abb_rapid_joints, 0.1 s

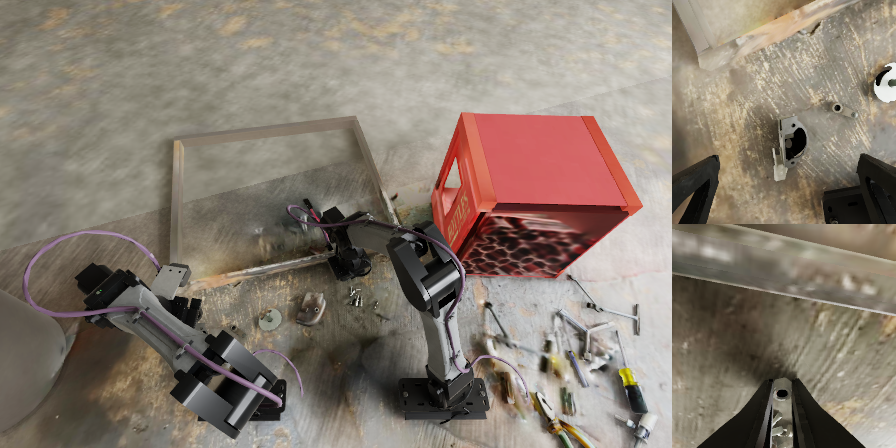R joints 34 119 78 -49 0 10, 308 -22 14, -1 0 -100, 41 -91 0, 11. L joints 56 65 55 -72 18 65, 151 363 165, 33 -7 -94, -17 -98 1, 89. Camera -135 32 929, 56 -2 -83, -1 -100 2
T_ROB_R: MoveAbsJ [34.0,119.3,78.1,-49.1,-0.1,9.6], vmax, fine, tool0;
T_ROB_R: g_MoveTo 11.0;
T_ROB_L: MoveAbsJ [56.4,65.5,54.9,-71.7,18.0,65.0], vmax, fine, tool0;
T_ROB_L: g_MoveTo 88.8;

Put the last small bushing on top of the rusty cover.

T_ROB_R: MoveAbsJ [34.0,118.6,78.9,-50.5,-0.1,9.7], vmax, fine, tool0;
T_ROB_R: g_MoveTo 0.0;
T_ROB_L: g_MoveTo 89.6;
